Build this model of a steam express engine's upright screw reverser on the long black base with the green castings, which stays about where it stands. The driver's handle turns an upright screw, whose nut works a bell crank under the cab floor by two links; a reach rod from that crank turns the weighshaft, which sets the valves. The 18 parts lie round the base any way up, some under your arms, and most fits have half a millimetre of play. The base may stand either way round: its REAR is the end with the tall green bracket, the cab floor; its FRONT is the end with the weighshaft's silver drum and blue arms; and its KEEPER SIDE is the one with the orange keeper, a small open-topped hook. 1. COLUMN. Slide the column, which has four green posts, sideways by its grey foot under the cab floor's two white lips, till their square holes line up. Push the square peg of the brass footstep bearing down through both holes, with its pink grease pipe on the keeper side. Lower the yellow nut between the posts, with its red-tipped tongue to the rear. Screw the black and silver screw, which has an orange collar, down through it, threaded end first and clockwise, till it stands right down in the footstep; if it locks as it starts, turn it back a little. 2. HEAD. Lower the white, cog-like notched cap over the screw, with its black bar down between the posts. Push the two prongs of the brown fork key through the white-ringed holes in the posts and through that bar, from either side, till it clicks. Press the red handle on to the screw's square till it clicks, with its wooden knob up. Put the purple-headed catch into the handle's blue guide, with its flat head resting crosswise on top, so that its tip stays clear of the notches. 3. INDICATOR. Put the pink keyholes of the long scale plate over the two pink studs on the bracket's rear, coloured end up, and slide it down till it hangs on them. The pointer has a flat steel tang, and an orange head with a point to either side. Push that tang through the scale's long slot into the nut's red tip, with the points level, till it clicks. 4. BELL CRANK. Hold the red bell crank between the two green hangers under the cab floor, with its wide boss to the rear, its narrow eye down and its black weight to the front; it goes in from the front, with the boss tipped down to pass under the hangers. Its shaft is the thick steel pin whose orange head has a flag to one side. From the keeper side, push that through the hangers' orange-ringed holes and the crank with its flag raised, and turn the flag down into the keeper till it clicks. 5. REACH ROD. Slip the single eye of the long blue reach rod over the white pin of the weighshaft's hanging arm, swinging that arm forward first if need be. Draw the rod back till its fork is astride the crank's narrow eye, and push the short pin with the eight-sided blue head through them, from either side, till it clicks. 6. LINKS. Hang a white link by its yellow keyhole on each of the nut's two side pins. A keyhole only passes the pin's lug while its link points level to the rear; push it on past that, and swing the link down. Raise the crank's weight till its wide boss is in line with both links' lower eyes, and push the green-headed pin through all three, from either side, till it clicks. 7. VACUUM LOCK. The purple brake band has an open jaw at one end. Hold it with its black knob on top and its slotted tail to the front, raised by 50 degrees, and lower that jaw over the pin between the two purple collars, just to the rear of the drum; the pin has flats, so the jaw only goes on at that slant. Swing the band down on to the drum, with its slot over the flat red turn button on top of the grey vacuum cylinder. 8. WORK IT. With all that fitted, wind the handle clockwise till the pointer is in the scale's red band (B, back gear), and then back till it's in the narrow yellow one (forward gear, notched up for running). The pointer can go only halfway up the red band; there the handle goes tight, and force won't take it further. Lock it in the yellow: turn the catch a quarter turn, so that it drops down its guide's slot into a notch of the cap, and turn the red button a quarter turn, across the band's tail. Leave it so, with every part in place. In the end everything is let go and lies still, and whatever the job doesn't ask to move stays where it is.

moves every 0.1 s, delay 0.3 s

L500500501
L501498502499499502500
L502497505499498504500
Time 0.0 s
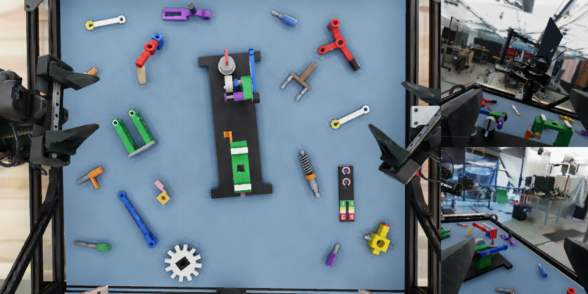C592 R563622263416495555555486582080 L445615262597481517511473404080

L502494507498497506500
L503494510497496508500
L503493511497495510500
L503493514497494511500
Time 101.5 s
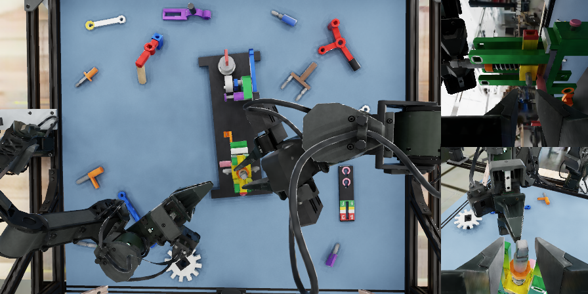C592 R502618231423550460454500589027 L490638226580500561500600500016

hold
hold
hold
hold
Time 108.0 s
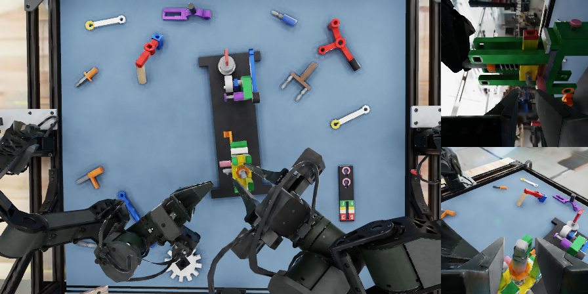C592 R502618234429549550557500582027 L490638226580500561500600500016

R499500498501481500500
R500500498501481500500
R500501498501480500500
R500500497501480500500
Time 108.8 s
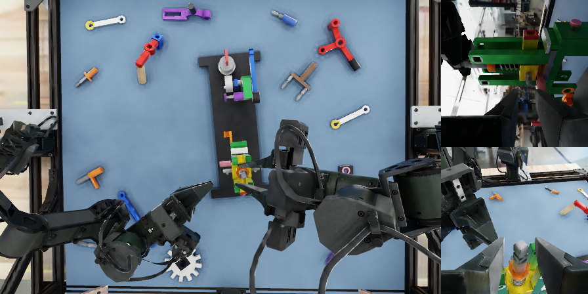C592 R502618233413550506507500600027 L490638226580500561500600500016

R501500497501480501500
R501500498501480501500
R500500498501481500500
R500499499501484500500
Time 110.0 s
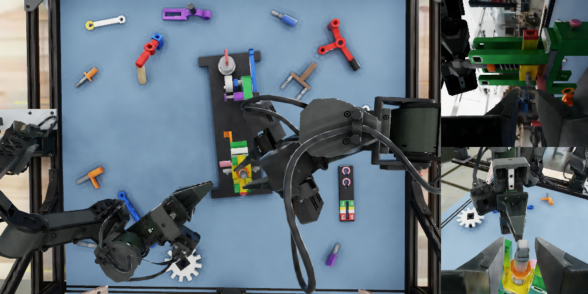C592 R503618231424549459452500588027 L490638226580500561500600500016

R500500501500500500473
R500500501500500500473
R500500500500500500484
R499500500500500500492
R500499500500500500492
R500499500500500500492
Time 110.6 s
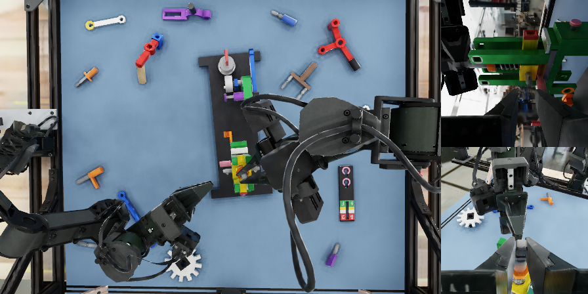C592 R503618231424549459453500588009 L490638226580500561500600500016

R500500501500506500492
R499500502500512500492
R499500502499517500492
R499499503499520501491
R500500503499521500491
R500500502499521500491
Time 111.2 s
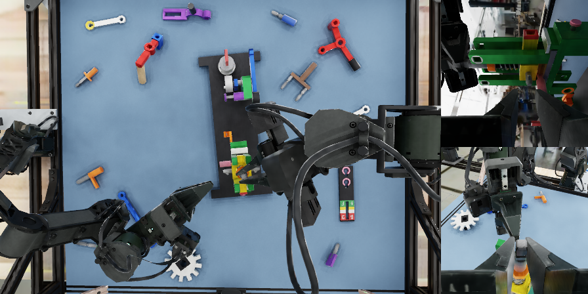C592 R502618231420550467462500592009 L490638226580500561500600500016

R500499503499521500491
R500500503499521500491
R500500502500521500491
R500499502500521500491
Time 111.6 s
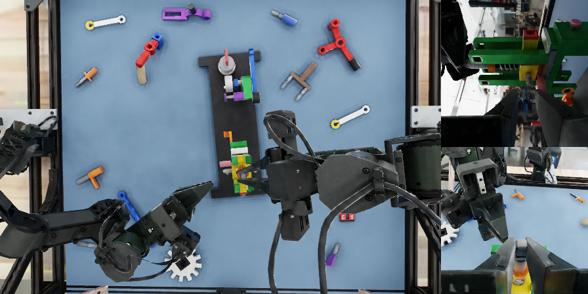C592 R502618232414550490489501599009 L490638226580500561500600500016

R500499502499521500491
R501500502499521500491
R501499501500521501491
R501499502499521500491
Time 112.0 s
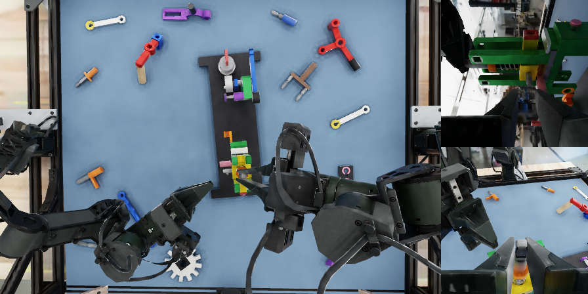C592 R502619233415550516518500598009 L490638226580500561500600500016

R501500502499521500491
R501499502500521500491
R501500502500521500491
R501499502500521500491
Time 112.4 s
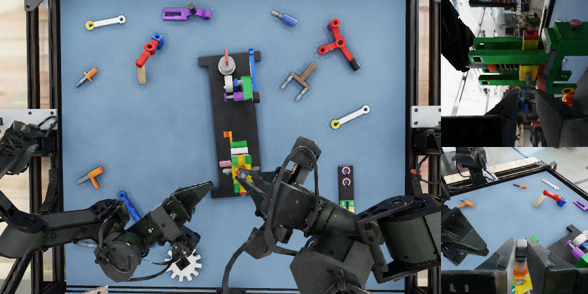C592 R502619233423550539546500589009 L490638226580500561500600500016

R501498501500520501491
R501499501500519500491
R501498500499517501491
R501498502500516501491
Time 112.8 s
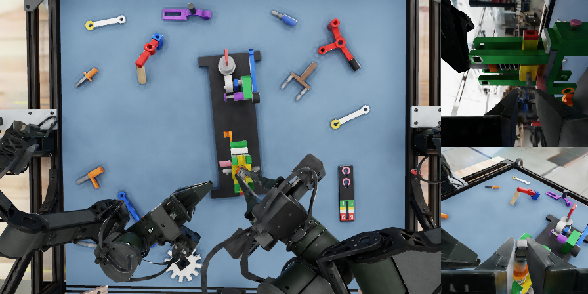C592 R502619234437550560569500572009 L490638226580500561500600500016

R501499501500513500491
R500498501500511500491
R500499501500506500491
hold
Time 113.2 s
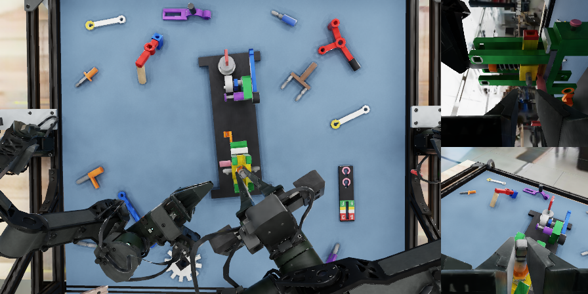C592 R503619234453550573584500554009 L490638226580500561500600500016

hold
hold
hold
hold
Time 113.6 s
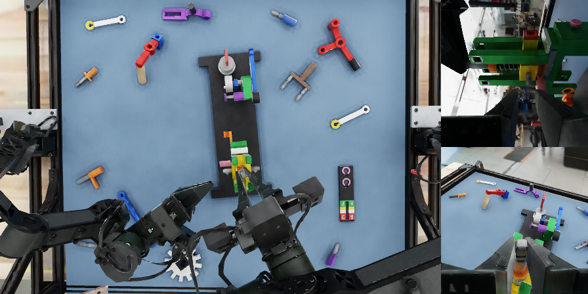C592 R503619235459550576588500547009 L490638226580500561500600500016

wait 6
R500500500500500501519
R500500500500500500519
R500499500500500500515
hold
hold
hold
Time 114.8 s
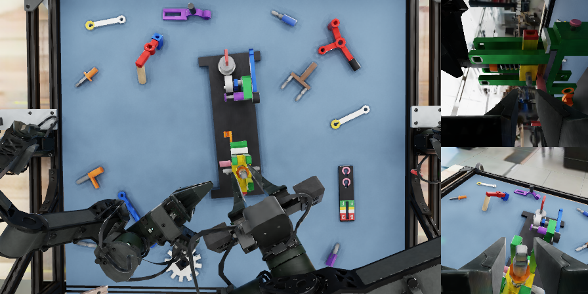C592 R503618235458549577588501547025 L490638226580500561500600500016

hold
R500500500500496500500
R500500499500492500500
R499500499501488500500
R499500499501486500500
R499500499500483500500
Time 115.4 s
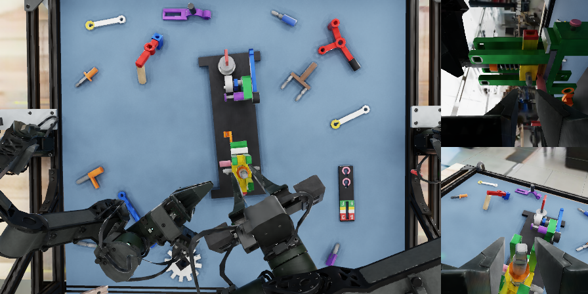C592 R503618235456549575586500550026 L490638226580500561500600500016

R499500499500482500500
R499500498500481501500
R500500499501480500500
R499500499501479500500
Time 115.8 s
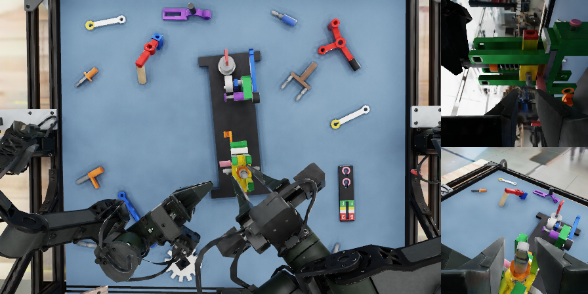C592 R502619234441549564574500567026 L490638226580500561500600500016

R499500499501479500500
R499499498501479500500
R500500498501479500500
R500500498501479500500
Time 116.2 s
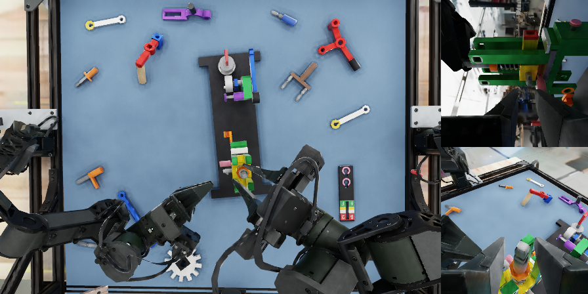C592 R502619234426549545552500585026 L490638226580500561500600500016

R500500498501479500500
R499499498500479500500
R499499498500479501500
R500499498501479501500
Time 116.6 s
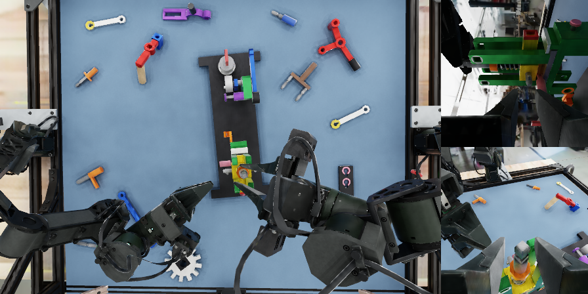C592 R502619233416550522526500597026 L490638226580500561500600500016

R501500498502479500500
R500500497501479500500
R501500498501479500500
R501500497501479500500
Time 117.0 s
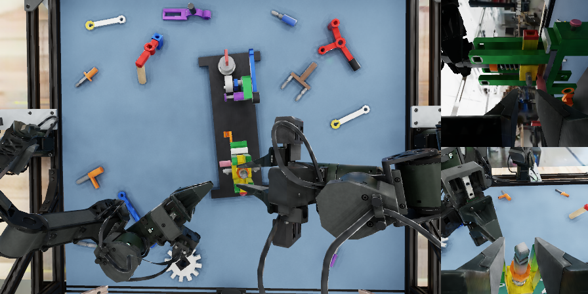C592 R502619232413549497497501600026 L490638226580500561500600500016

R500500498501479500500
R500499499500482500500
R501499498500484500500
R501500499501491500500
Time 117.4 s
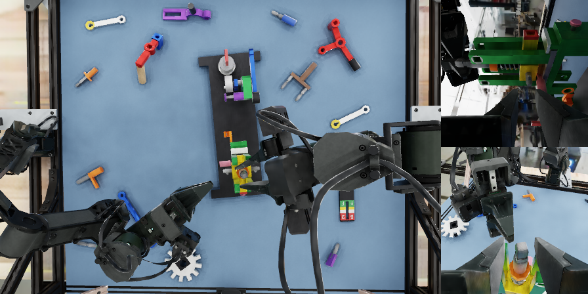C592 R502618231418549473469500595026 L490638226580500561500600500016

R500500500
hold
hold
hold
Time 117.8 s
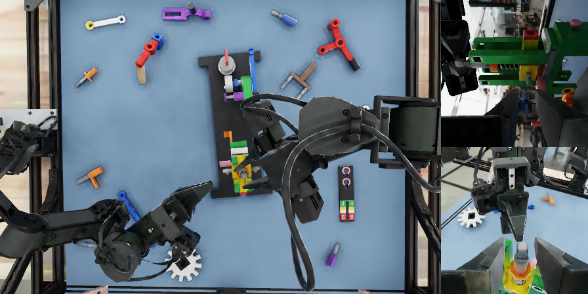C592 R503619231424550458452500588026 L490638226580500561500600500016

hold
R500500500500500500473
R500500499500500500473
R500500499500500501485
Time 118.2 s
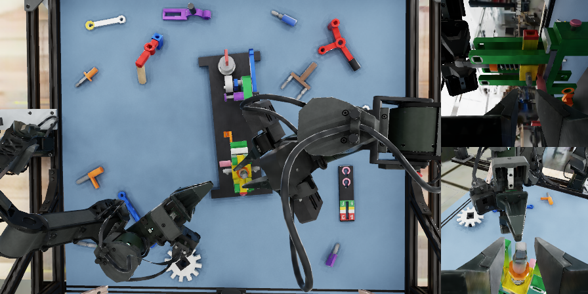C592 R502619231424550459452500588026 L490638226580500561500600500016

R500499500500500501491
R500500500499500500491
R500500500500500500491
R500499501500505500491
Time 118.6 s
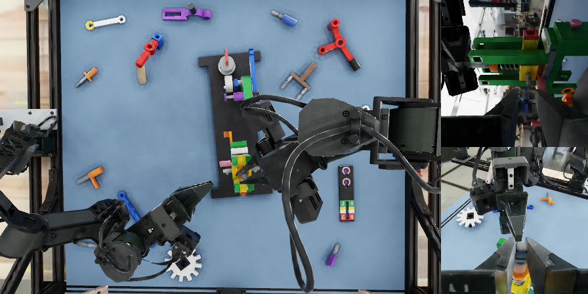C592 R502619231423549459452500588009 L490638226580500561500600500016

R499499502500510500491
R499501503499516500491
R500501503499518500491
R500500502499520500491
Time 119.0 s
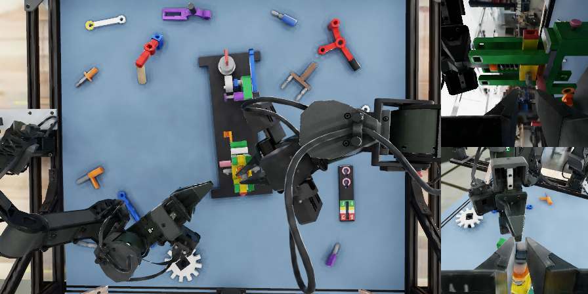C592 R502619231422550462456500590009 L490638226580500561500600500016

R500501502499520500491
R500501502499520500491
R500500503499520500491
R500500502499519500491
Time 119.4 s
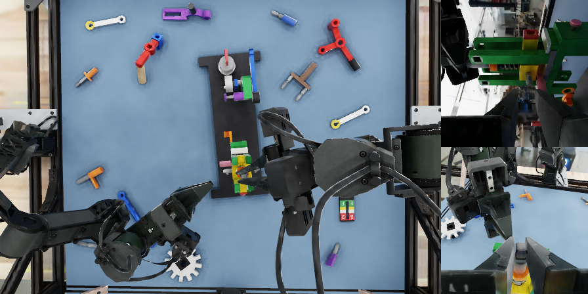C592 R502619232415550482479500598009 L490638226580500561500600500016

R500500502499519500491
R501501502499519500491
R501501502499520500491
R501501502499520500491
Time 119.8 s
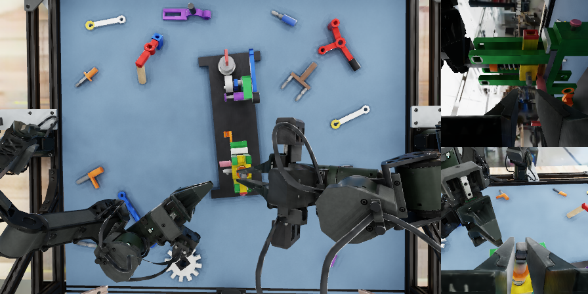C592 R502619232413549505506500600009 L490638226580500561500600500016

R501500503499520500491
R501501502500519500491
R500500501500519500491
R501501502500519500491
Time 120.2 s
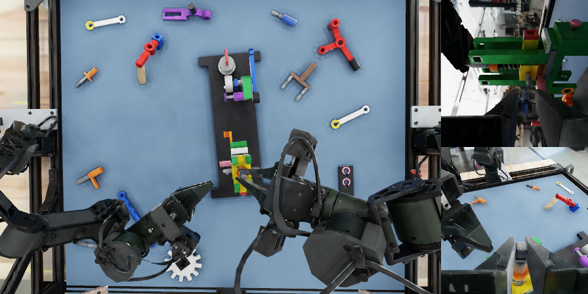C592 R502619233418549528533501595009 L490638226580500561500600500016

R501501502499519500491
R501500501499519501491
R501500501500519500491
R501500501500518500491
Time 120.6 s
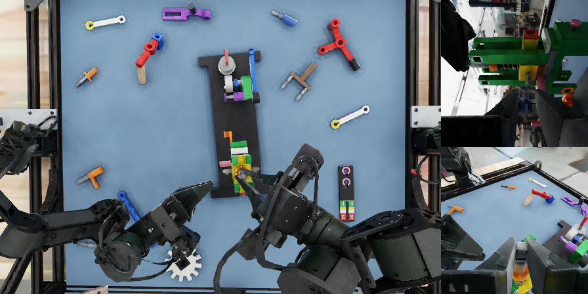C592 R502619234428549549556500583009 L490638226580500561500600500016

R501500502499517500491
R501500501499516500491
R501501501500515500491
R500500500500512501491
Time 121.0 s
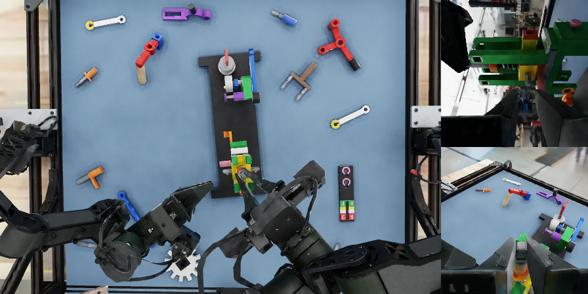C592 R503619234443549566575500566009 L490638226580500561500600500016

R500500500500510500491
R500501501500505500491
hold
hold
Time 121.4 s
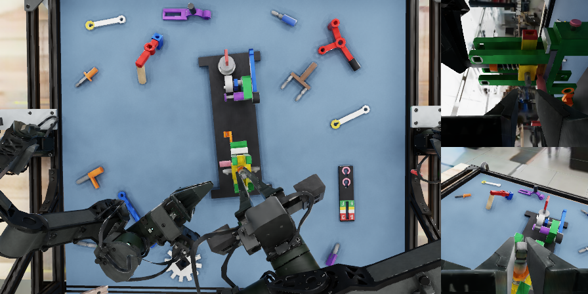C592 R503618234456549575587500550009 L490638226580500561500600500016

hold
hold
hold
hold
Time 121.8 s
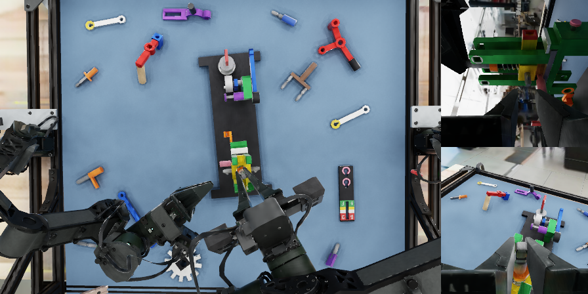C592 R503619234458548577588500548009 L490638226580500561500600500016

R500500500500500500519
R500501500500500499519
R500501499500500500515
hold
hold
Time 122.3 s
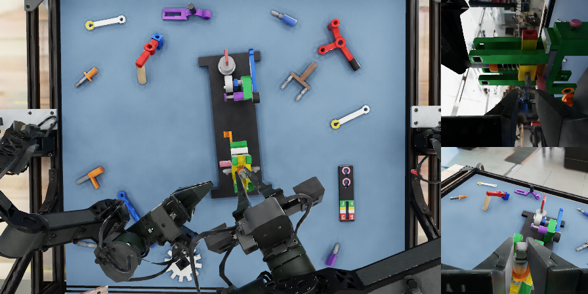C592 R503619235458549577588501548018 L490638226580500561500600500016

hold
hold
R500499500499496500500
R500500498500492500500
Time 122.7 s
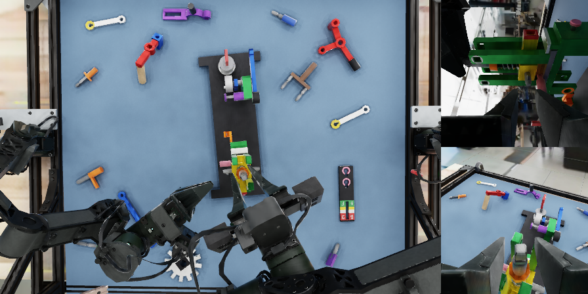C592 R503619235458549577588500547026 L490638226580500561500600500016

R499501499500488499500
R499502499500485499500
R499500500500483500500
R499501499501482500500
R499500499501481500500
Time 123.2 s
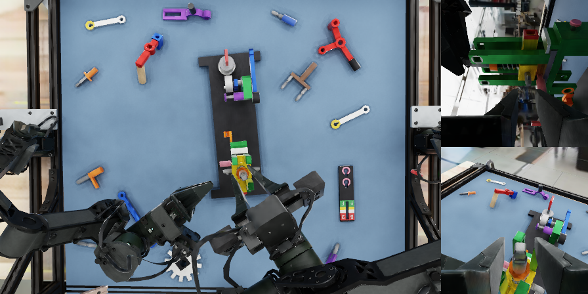C592 R503619234449549571582501558026 L490638226580500561500600500016

R499501499501480500500
R499501499500479500500
R499501498501479500500
R500500498501479500500
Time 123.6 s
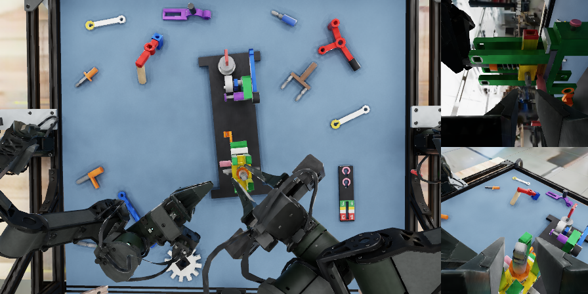C592 R502619234435549558567501574026 L490638226580500561500600500016

R500501498501479500500
R499500498501479500500
R499501498501479500500
R500501498501479500500
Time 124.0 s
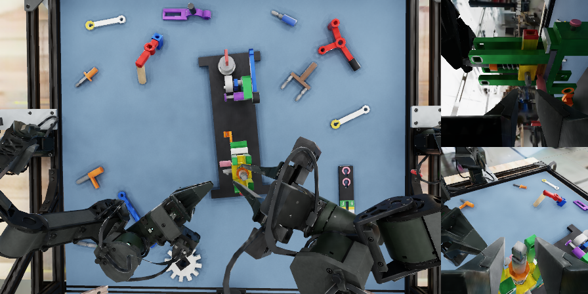C592 R502619233420549534539501592026 L490638226580500561500600500016

R500501498501479500500
R500500498501479500500
R500500497501479500500
R501500497501479500500
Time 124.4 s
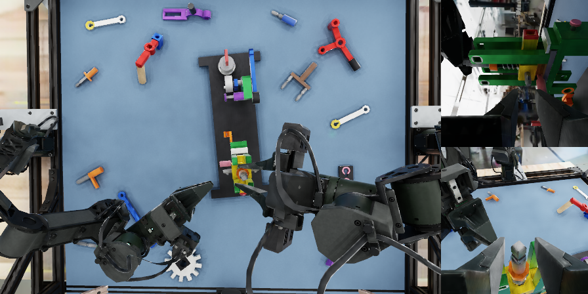C592 R502619232413549509511501599026 L490638226580500561500600500016

R501501497501479500500
R501501498500479500500
R500500498500479500500
R501500498501481500500
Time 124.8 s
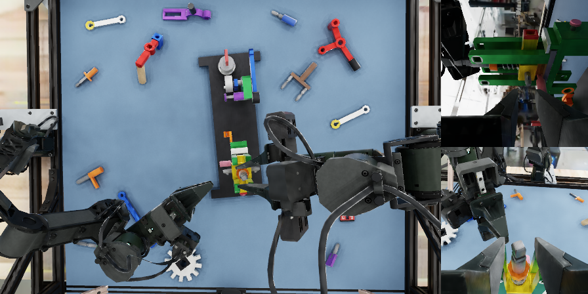C592 R502619232414549485483500598026 L490638226580500561500600500016

R501501498501484500500
R500501499501492500500
hold
hold
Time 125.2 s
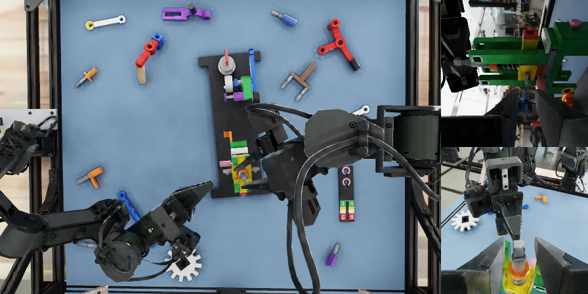C592 R502619231422549462457500590026 L490638226580500561500600500016

hold
hold
R500500500499500500473
R501500500500499500473
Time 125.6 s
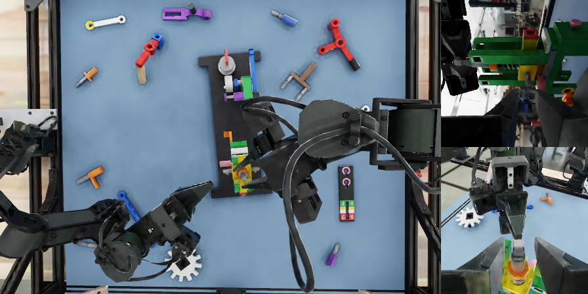C592 R502619231423549459453500588026 L490638226580500561500600500016

R500500500500500500485
R500499500500500500492
R500500500500500500492
R500499500500500500491
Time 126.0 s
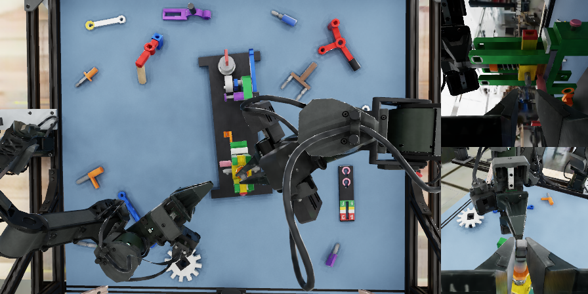C592 R502619231423549458452500588009 L490638226580500561500600500016

R500500500500506500492
R499500502499512500492
R500501502499517500491
R500500502499520500491
R500501502499521500491
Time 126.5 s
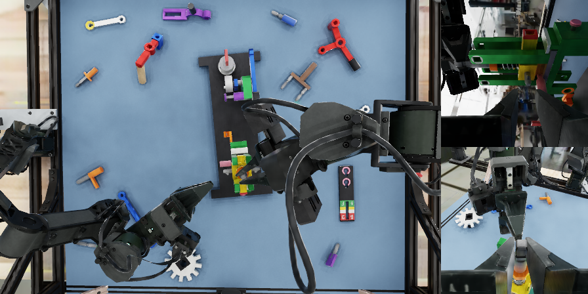C592 R502619231422549462457500590009 L490638226580500561500600500016

R500500503499521500491
R500501502499521499491
R500500502499521500491
R500500502499521500491
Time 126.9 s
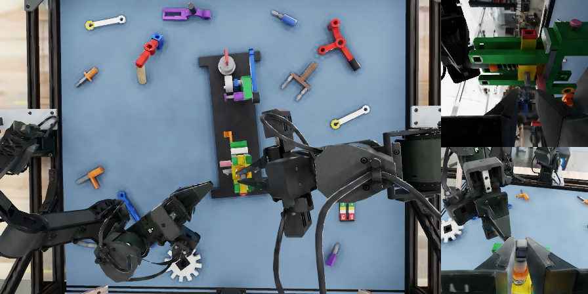C592 R502619232414549484482501598009 L490638226580500561500600500016

R501500502499521500492
R501501502499521500491
R501500502500521500491
R501500502500521500491
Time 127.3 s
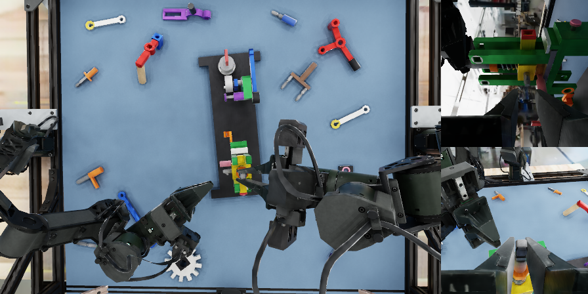C592 R502619233413549510512501599009 L490638226580500561500600500016

R501500501499520500491
R501500502499520500491
R501500502499521499491
R501500502500521500491
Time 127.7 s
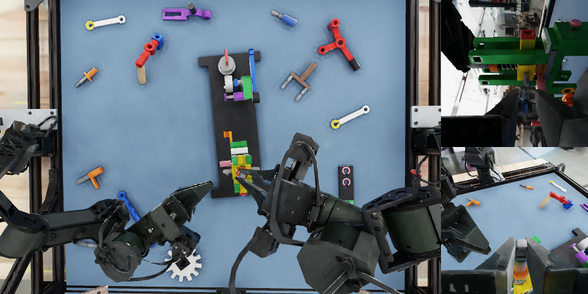C592 R502619233420549534539501592009 L490638226580500561500600500016

R501500501500521500491
R501500501500519500491
R501500502500519500491
R501500501500517500491
